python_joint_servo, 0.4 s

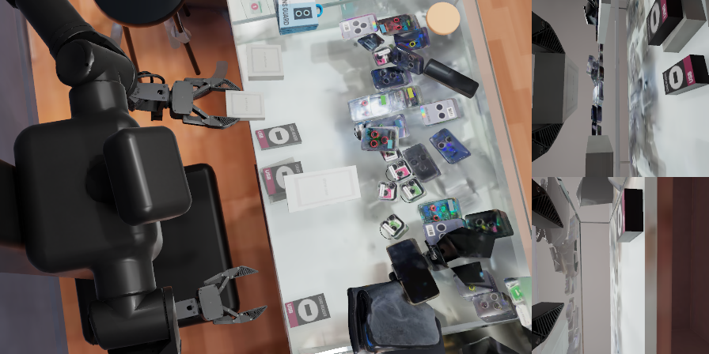R joints 2 -54 85 -93 164 48 71, 229 -213 121, 97 8 -23, -8 100 2, 82. L joints 60 60 -17 -127 -161 29 -39, 249 226 231, 95 -19 -25, 19 98 0, 68. Camera 236 -223 1768, 3 17 -99, 98 -18 0
right.servo_j([0.038, -0.940, 1.479, -1.631, 2.867, 0.846, 1.245])
right.gripper.move(0.082)
left.servo_j([1.051, 1.049, -0.292, -2.221, -2.818, 0.511, -0.679])
left.gripper.move(0.068)

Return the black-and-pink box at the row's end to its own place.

right.servo_j([0.012, -0.801, 1.514, -1.126, 2.573, 1.157, 0.931])
left.servo_j([0.623, 0.731, -0.506, -2.187, -2.903, 0.212, -0.638])
left.gripper.move(0.054)
